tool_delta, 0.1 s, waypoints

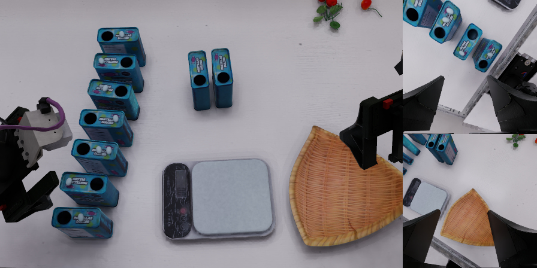R 221 621 276, -44 56 70, 89 15 43, 88. L -283 680 214, 46 86 22, 47 -4 -88, 83. Camera 855, -4 92 39, 100 4 0

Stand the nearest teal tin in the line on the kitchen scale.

R518476500513508475500 L514541508481509532498
